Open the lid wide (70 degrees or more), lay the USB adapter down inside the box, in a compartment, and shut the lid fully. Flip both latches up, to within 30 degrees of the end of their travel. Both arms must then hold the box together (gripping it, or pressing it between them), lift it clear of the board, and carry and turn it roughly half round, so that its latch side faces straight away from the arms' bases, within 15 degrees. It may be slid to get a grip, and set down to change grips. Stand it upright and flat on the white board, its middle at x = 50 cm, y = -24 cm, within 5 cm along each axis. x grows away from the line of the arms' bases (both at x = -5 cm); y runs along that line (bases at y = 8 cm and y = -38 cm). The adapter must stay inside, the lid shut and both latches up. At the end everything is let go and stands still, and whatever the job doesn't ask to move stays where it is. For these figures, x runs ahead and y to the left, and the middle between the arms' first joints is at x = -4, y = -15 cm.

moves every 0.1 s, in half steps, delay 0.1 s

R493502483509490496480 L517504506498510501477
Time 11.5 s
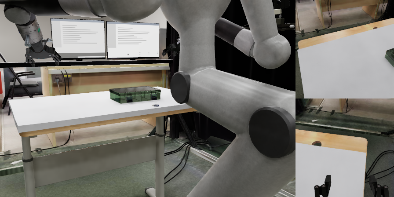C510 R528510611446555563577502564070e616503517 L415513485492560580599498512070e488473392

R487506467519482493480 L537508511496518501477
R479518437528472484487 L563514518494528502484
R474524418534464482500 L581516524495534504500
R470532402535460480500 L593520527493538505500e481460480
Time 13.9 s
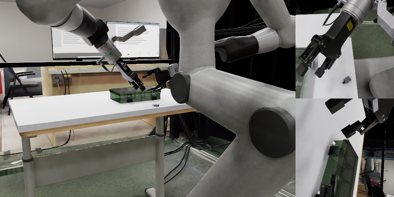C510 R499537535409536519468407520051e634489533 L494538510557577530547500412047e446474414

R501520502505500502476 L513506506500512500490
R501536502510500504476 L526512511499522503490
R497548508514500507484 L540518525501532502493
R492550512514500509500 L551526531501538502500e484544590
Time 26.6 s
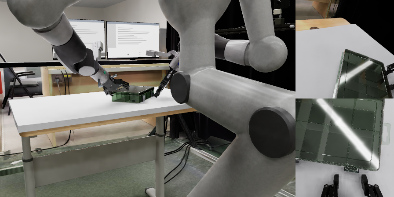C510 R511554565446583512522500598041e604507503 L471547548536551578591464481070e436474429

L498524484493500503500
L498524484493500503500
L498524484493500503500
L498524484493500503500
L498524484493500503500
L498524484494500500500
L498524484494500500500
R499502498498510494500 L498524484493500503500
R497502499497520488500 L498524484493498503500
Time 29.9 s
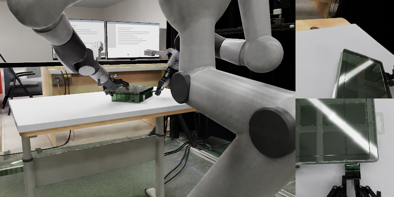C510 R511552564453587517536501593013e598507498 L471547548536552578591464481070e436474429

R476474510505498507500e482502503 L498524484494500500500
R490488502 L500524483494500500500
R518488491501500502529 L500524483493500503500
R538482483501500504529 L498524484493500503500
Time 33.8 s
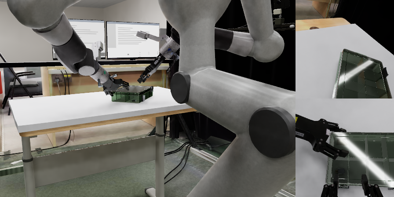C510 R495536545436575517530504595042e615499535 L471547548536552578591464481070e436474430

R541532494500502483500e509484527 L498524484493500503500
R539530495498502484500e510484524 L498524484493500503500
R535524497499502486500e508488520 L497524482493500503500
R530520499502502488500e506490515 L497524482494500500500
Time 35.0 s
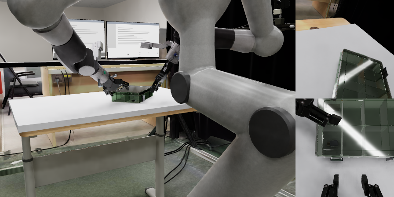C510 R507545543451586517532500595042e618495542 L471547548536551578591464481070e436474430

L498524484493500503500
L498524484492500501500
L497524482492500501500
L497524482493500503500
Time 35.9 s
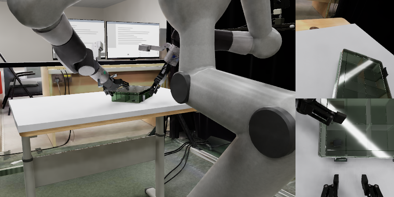C510 R506549541453587515532501595042e614497541 L471547548537551578591464480070e436474430

R470532488e457500526 L498524484493498503500
R468518502 L498524484493498503500
R463510510501502502490 L497524482492500501500
R462506513501502502490 L497524482494500500500
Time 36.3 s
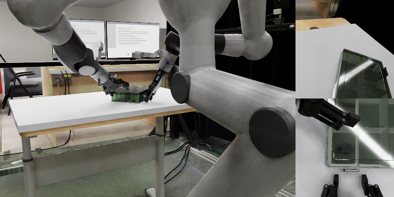C510 R500555538456588515532500595041e607498544 L471547548536552578592465481070e436474430

R475502512500500500486e474492526 L497524482494500502500
R490502506500500500491e486486529 L498524484493500503500
R504498505503500501494 L500524483492500501500
R514496499 L500524483492500501500
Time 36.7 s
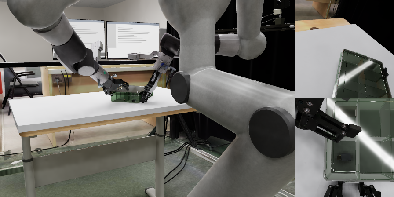C510 R496556540456588515532500595027e603497546 L470547548536551578592465481070e436474430

R519492494 L501524482492500501500
R523490493 L501524482492500501500
R519478494e510488515 L500524483492500501500
R514466497e506486519 L500524483493500503500
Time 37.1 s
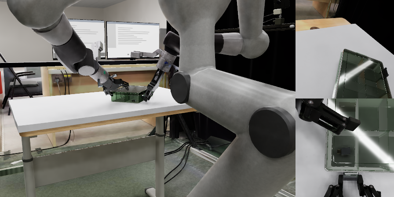C510 R500554538455588515532500595026e606496547 L470547548536552578591464481070e436474430

R506470500500500500508 L500524483494500502500
R506480500500500500508 L500524483494500500500
R526500496500500500506 L500524483492500501500
R545516493 L500524483492500501500
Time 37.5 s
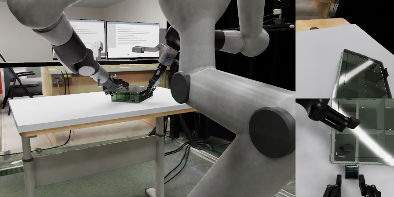C510 R502549537455588515532500595032e607495549 L471547548536551578591465481070e436474430

R532536494499500498480 L500524483493500503500
R508544499499500498480e501494508 L500524483493500503500
R479530513501502497486 L500524483492500501500
R459512521 L499524481494500500500
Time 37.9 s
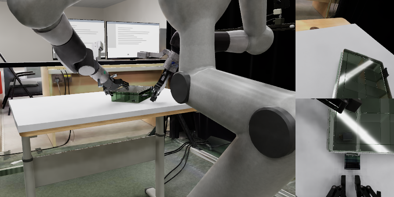C510 R505556536456588514532501595015e611493549 L471547548536552578592465481070e436474430

R467482515 L499524481494500500500
R487462510 L500524483493500503500
R479458513 L500524483493500503500
R464460517 L500524483492500501500
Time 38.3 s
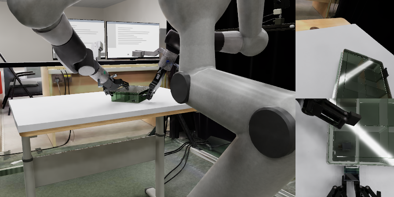C510 R501553538456589515532500595014e606494550 L471547548536552578591465481070e436474430

R472474516 L500524483492500501500
R487488510e491492514 L500524483494500500500
R495494509e497492514 L499524481494500500500
R496494510 L501524480492500501500
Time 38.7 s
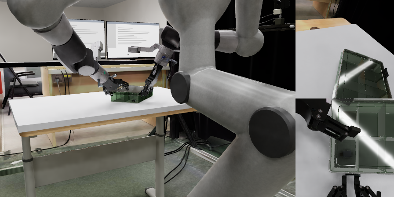C510 R497549538456589514532500595014e602495551 L470547548536551578592465481070e436474430

R496494510 L501524482492500501500
R496494510 L501524482493500503500
R497496508 L501524482493500503500
R497496508 L501524482494500500500
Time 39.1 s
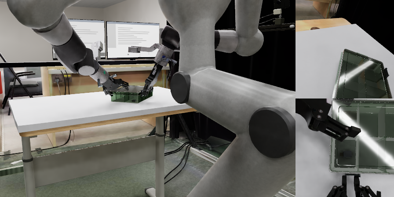C510 R497549538456589514532500595013e602494551 L470547549536552578592465481070e436474430

R497496508 L501524480494500500500
R497496508 L501524480492500501500
R497496508 L501524480492500501500
R497496508 L503524481492500501500
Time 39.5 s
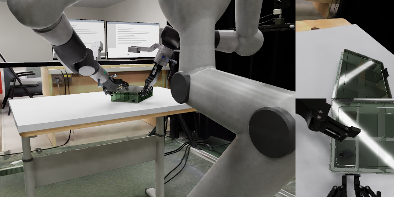C510 R497549539456589514532500595013e602494551 L470547549536551578592465481070e436474429

R508496503501502502540 L497502482492502501500
R519496499501500502540 L491480484492502501500
R527490513514494499540 L496466510488508496500
R526486526527488493527 L502456542484514491500
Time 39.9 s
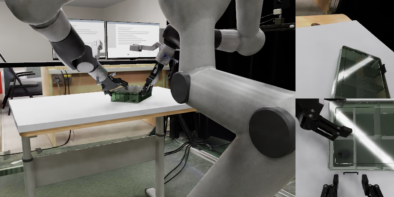C510 R499547540455588517532498595049e604493552 L470546546537556574591463482070e435472431

R521488552544482491515 L490448584478524487500
R521492574554478489506e494462545 L477446608474528484500
R520502578556476488500e492458551 L484486599474528484500
R514506583558474488500 L501536566470530484500
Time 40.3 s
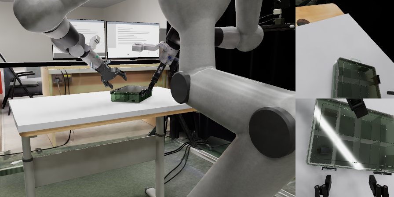C510 R502545551456581538518466592069e603489557 L469539560555563554583450474070e433475448

R510518556545480488500 L520552524473524487500
R503520535535486490500 L527532509481518490500e521506574
R493516516517492495500 L527520491488510496500
R487508505504496499500 L525506497
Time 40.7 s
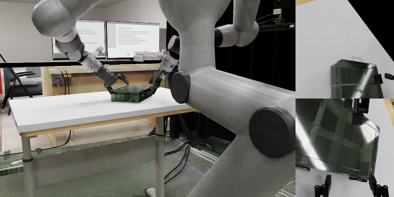C510 R503547562454569556505439579069e601485562 L472547564568565533573438471070e435476469

R483504505 L519500494
R483504505 L519500493
R491500504 L514498492
R494496502 L516498491
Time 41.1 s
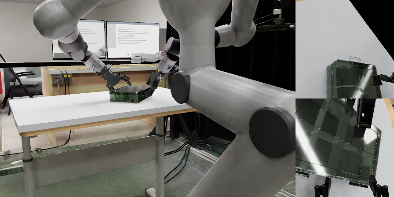C510 R500548562454570555503439579070e598485562 L474547564567567533575440472070e436477469

R495486504 L517488493
R495478504 L515480494
R499464513503496501500 L518468497500496496500
R503456525503490501500e512450540 L523460497500490496500
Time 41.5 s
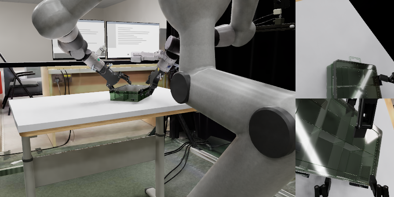C510 R500546562454570554502440580070e599483564 L474545564566567534575440473070e435477467

R511454539503480501500e527408562 L530460494500482496500
R514454552503470503500 L535462495500476496500
R520462572505462502500 L545472493500468496500e522534437
R521472580505456502500 L553482492500462494500e532538434
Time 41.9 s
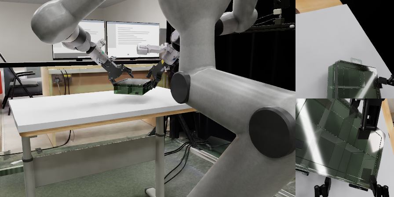C510 R502539567444571543487441580070e604467573 L477538565559567545579440486070e438481458

R521480584507456501500 L561492486500462494500
R516484584507456501500 L568496488501462493500
R511488575504456500500 L576496491501462493500
R507488571503456503500 L582494495501462493500
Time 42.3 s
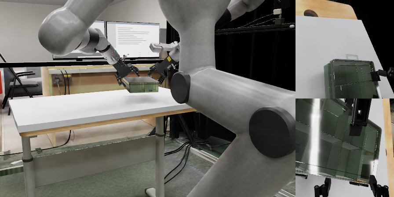C510 R506538579433570523461440570070e615447577 L484537565541567562580441511070e446490447

R501490562503454503500 L585490498503460490500
R500494554501454502500 L587488502503460490500
R495510541500460500500 L581504502501468493500
R495528530500466500500 L573518505503474492500
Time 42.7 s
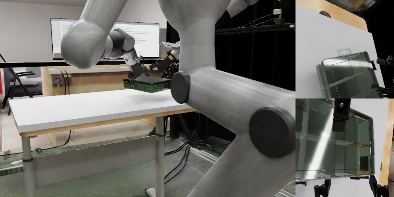C510 R507537591428569500441439552070e615441577 L495538565520567572573440535070e461499442

R494540511498474501500 L557532503502480495500
R494546502498482501500 L548540502500488496500
R494538491498490501500 L529530501500496496500
R495528487 L520520503e521506498
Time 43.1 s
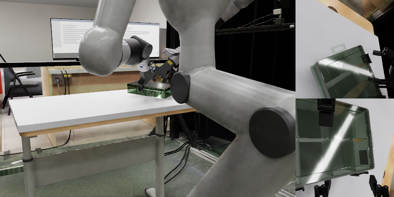C510 R506544596429570490433438542070e608444579 L502545566511566574566439544070e471503441

R497516486 L508510499e513502495
R500512489 L507504495
R506508498 L502504484
R509506507 L497502475
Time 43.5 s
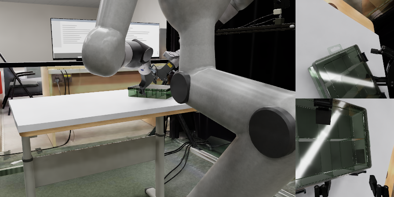C510 R506546596429569489433438541070e606446580 L503547565512565575566438543070e473503440

R524506527502508495500 L482500466496506495500
R533506539507516491500 L472500462492510490500
R565500522514526488500 L434500481491516488500
R591498500518532486500 L410498501490522485500
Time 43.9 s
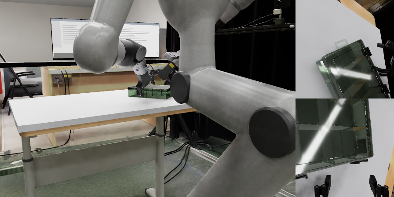C510 R511547601431572497434439543070e609445579 L500547559521567571564436541070e467500437

R599498456516532485500e605488460 L392496543488520487500
R590496429516532485500e596500455 L400494574488520487500e453492603
R575498403514532488500 L419490599490520485500e463488633
R564500397514532488500 L434488608489520483500
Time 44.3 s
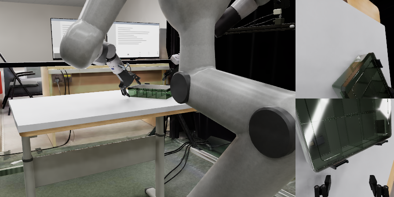C510 R528547594442578523438439549070e625443573 L483548567541569559563432537070e456496450

R533504394514530486500 L469488601490520485500
R504504402513530484500 L501488590490520485500
R471504438510522487500 L529492546490518487500e486454594
R457508474505516491500 L534494510492514490500e482466546
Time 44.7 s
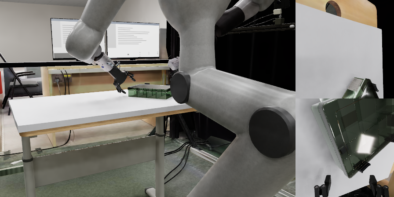C510 R534546578458578546444438555070e623450572 L480546584557567547559427533070e452490476

R471506497503508497500 L516504491495508498500
R489506494 L502504495
R504506499 L499502498
R504504499
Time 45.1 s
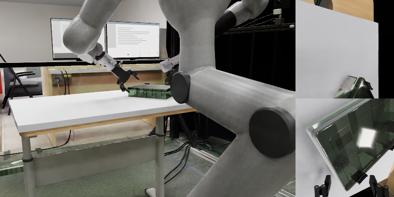C510 R529546576462578549445438556070e616456574 L483546584562567542559426532070e451487481

R504504499
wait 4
R499502503499494498500 L497500499
R497502503497490497500 L497500497500496500500
R488496513499494498500 L505500496
R483494516 L514500492e481490490
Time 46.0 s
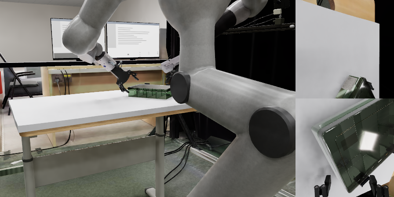C510 R529547576462580546442440555070e615455575 L483546584561567543559426533070e450487480

R476496510 L523498493e480486493
R471496507 L522500491
R476494505 L520498496
R482490503e484490509 L520496496
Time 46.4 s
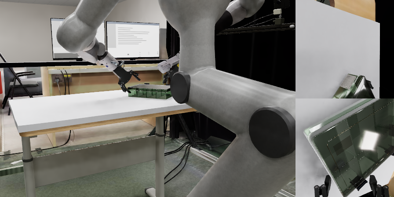C510 R526548578463581546441441556070e612454576 L485546583559568544559427534070e447485479

R484480504e490482508 L520486496500504496500e486488503
R483470505 L520478496500504496500e481482501
R477456518502490506500 L514464503500498496500
R476450531502484506500 L512456508500490496500
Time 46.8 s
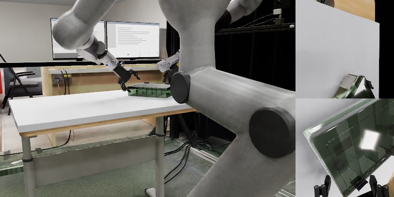C510 R526546577463581545440442556071e611451577 L484545583558568544559427536070e445484478

R471444561504476505500 L504454516503480497500
R465446579504468505500 L499456520503472497500
R459452607509460505500 L496468523502462495500
R452462616509452505500 L497478529502456495500
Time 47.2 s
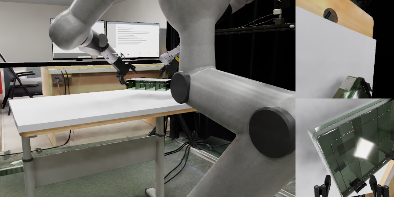C510 R522540587455582535431443544071e613439578 L480537587548569555551428546070e444485474

R451472619506452504500e500484500 L505488528502456495500
R449478615506452504500e483506505 L510488530504456494500
R445484606502452506500 L513490532504454494500e553542498
R442490598501450504500 L514490535502454495500e561542508
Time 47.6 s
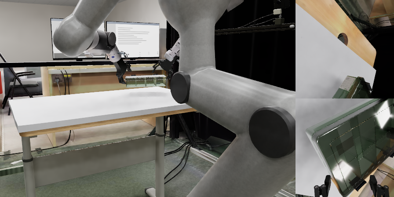C510 R514537609444581518421441516071e610435579 L475536593525568569531427561070e449490470

R444504585503456503500 L518506534502460495500
R448522568503464501500 L519518531505466496500
R457538539498474501500e417562503 L520532522502476495500
R464542523499480503500e431566495 L522538517502486495500
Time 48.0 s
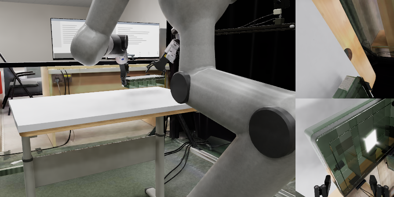C510 R506540626441581502420441492071e594440582 L474540599504568574511427567070e459496472

R475536501497490503500 L516528513503494497500
R481526490 L517518506
R487512490 L512506502
R493506492 L507502497
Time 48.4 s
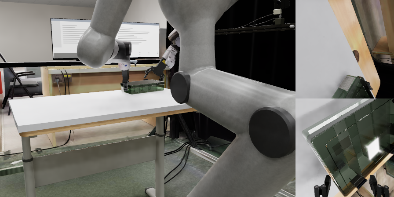C510 R504546629441581500420441488071e586448581 L474546600500567574507426567070e462497473

R502500499 L497502488
R512498508 L487498484
R526492516 L472492479
R538490515 L467488477
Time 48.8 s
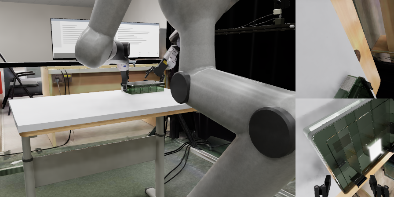C510 R506547630440580497421440488070e587449581 L473546597502567574507426567070e461497470

R548472513 L468474468e488502464
R553458509 L469460461e486502458
R547446505 L476450462
R539444501 L483448468
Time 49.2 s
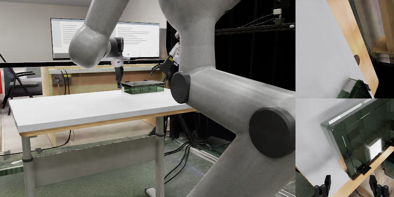C510 R514541631440580497421440488070e594445581 L467540591502567574507426567070e458497464

R526454500 L491456478
R518464501 L494468485
R509482501 L497484493
R503492503e512502497 L499494498
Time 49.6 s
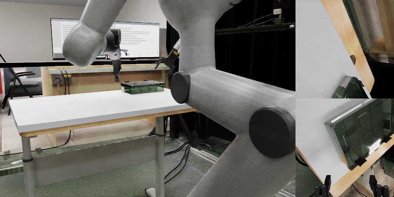C510 R519534630440580497421440488070e601439581 L466533587502567574507426566070e455496460

Re508506499
hold
hold
hold
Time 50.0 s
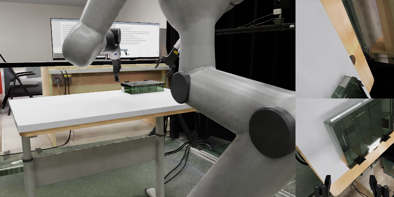C510 R519533631440580498421440488070e602439581 L466532586502567574507426566070e455496460

hold
hold
hold
hold
hold
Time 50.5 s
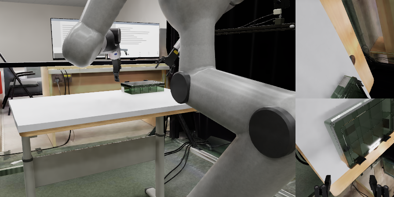C510 R519533631440580498421440488070e603439581 L466532586502567575507426566070e455496460

hold
hold
hold
hold
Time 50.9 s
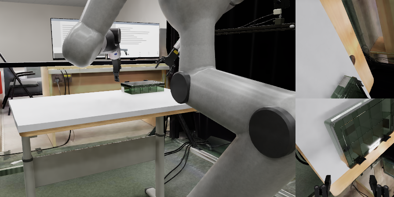C510 R519533631440580498421440488070e603439581 L466532586502567575507426566070e455496460

hold
hold
hold
hold
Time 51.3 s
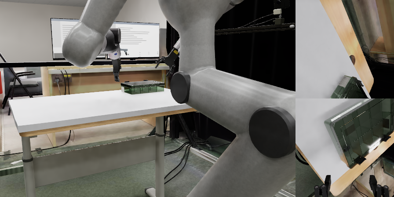C510 R519533631440580498421440488070e603439581 L466532586502567575507426566070e455496460

done
